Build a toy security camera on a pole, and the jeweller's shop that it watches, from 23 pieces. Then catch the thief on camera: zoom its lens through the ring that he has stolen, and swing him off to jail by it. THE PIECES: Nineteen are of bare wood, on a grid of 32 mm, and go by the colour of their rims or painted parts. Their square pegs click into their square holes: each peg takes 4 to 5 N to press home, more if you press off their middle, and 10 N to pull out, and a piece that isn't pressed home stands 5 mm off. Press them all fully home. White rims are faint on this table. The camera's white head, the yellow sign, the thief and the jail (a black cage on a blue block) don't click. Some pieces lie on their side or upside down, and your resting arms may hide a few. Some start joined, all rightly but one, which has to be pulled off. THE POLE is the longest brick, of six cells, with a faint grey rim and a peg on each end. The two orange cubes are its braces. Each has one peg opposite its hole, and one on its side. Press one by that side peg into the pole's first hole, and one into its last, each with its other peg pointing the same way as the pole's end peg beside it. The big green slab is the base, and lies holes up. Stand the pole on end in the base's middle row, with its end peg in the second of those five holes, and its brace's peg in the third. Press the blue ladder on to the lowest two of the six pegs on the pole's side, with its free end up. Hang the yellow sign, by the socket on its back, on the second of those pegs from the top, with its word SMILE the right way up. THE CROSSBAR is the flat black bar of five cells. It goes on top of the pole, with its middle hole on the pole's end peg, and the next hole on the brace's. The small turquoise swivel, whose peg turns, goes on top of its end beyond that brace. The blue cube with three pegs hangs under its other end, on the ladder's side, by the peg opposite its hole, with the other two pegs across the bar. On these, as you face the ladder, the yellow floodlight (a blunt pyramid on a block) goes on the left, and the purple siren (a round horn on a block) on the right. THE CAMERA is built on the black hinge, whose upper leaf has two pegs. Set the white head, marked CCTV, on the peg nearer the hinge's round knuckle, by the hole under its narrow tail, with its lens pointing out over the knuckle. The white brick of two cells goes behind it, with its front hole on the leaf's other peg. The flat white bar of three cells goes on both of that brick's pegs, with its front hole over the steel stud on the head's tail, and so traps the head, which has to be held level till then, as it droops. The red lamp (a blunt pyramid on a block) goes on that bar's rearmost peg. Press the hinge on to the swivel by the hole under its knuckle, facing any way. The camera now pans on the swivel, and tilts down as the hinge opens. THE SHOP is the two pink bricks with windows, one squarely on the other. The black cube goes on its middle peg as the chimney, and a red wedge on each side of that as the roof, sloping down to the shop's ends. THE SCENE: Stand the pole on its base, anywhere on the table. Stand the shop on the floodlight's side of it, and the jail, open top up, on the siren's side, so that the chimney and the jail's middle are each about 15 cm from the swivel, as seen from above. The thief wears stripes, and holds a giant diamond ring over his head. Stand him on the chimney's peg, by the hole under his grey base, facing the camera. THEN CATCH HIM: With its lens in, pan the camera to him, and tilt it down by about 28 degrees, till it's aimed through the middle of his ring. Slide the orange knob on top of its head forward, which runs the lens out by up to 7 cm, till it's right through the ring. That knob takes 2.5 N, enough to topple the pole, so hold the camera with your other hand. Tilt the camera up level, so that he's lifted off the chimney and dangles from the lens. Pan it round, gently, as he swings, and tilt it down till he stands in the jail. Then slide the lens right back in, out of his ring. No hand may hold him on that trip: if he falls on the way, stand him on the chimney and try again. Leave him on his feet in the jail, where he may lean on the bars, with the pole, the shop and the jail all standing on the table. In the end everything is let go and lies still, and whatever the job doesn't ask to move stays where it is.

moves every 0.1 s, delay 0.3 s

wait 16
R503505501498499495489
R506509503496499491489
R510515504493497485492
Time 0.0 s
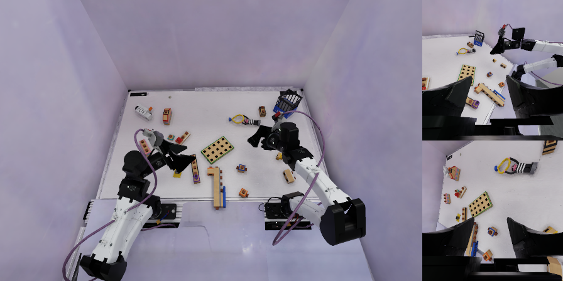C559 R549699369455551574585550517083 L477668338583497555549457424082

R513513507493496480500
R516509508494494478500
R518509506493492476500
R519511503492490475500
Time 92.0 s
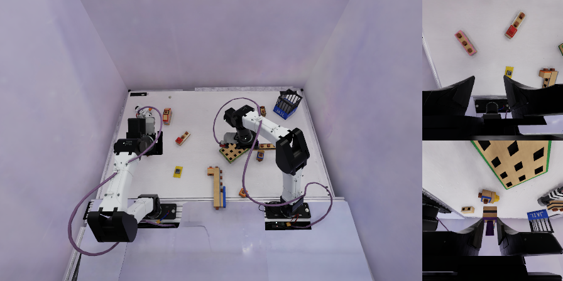C559 R552713366528596498502501600031 L430698355499583556600500500070

R509496490501512502490
R502498493502507503490
R497499497504504504490
R496501498504503504490
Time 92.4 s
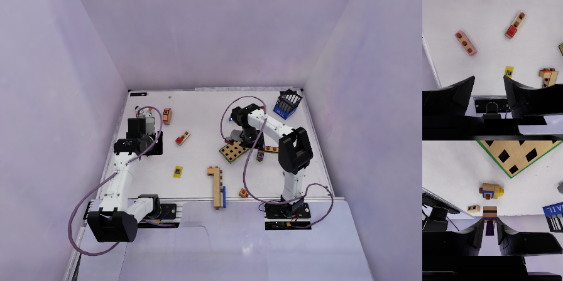C559 R559714364530595492519502598031 L430698355499583556600500500070

R495500500504503505490
R494497502505502505490
R494497502505502505490
R495499501504502504490
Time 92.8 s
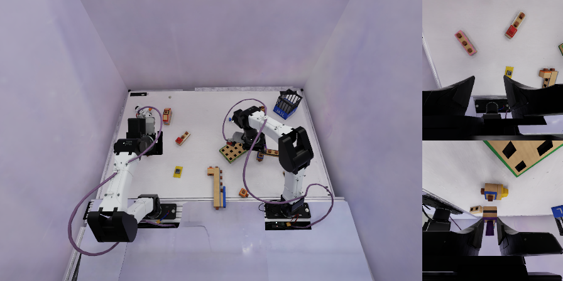C559 R561717362531594490523503597031 L430698355499583556600500500070

R495499501504502504490
R495497502504501504490
R495495502504501504490
R495493502504501504490
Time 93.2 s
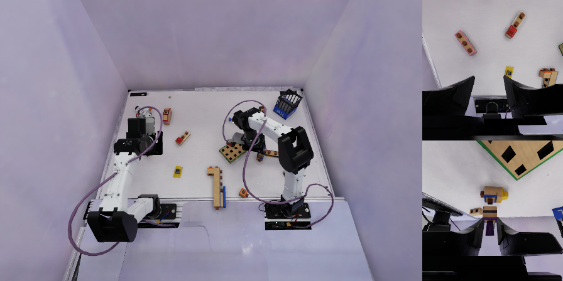C559 R561719362531595491524502597031 L430698355499583556600500500070

R495492501503501504490
R495491501503501504490
R495491501503501504490
R495491501503501504490
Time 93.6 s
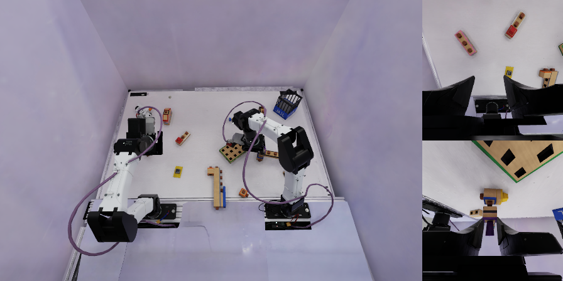C559 R561720363530595491524501597031 L430698355499583556600500500070

R495491501503501504490
R495491501503501504490
R495491501503501504490
R496491501503501503490
R496492501503501503490
R497494501
R498497501
R498498501
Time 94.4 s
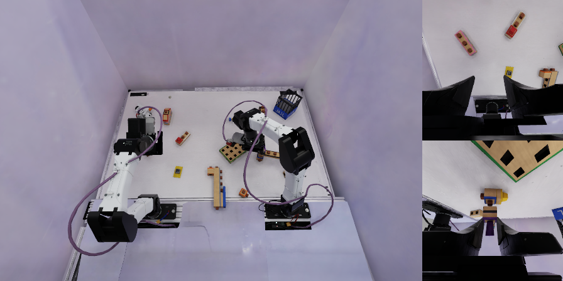C559 R560719363528596492524501597031 L430698355499583556600500500070

R498498501
R498498501
R498498501
R499498501
R499498501
R499498501
R499498501
R499498501
R499498501
R499499501
R499499501
R500502501
R501508500
R501511500
R502510499
R502507498
